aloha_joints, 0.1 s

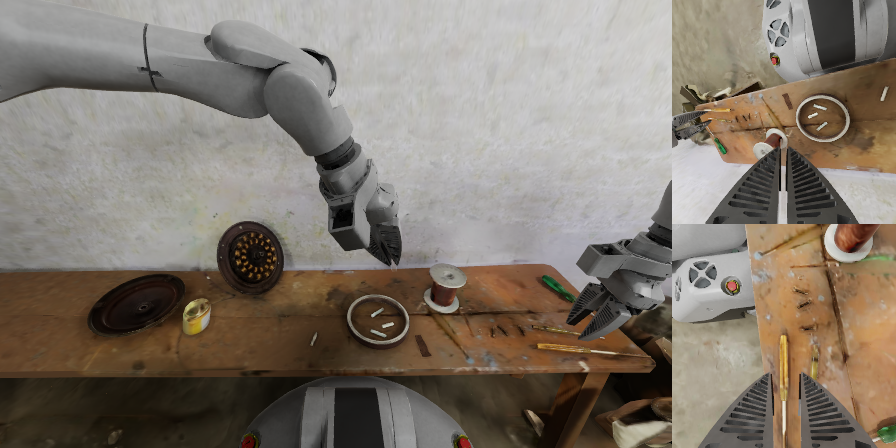R joints 63 -77 -161 -79 25 4 65, 286 -503 79, 2 18 -98, 99 -12 0, 34. L joints -48 43 108 -120 5 -23 -51, 290 -68 275, 21 -42 -88, 26 90 -36, 7. Base. Camera -126 27 595, 86 2 -51, 1 -100 -2
[-0.838, 0.759, 1.891, -2.099, 0.080, -0.396, -0.881, 0.06, 1.096, -1.337, -2.802, -1.384, 0.435, 0.073, 1.131, 0.28, 0.000, 0.000, 0.000]

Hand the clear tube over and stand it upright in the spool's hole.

[-0.846, 0.789, 1.839, -2.186, 0.244, -0.558, -0.875, 0.03, 1.096, -1.337, -2.802, -1.384, 0.435, 0.073, 1.131, 0.30, 0.000, 0.000, 0.000]
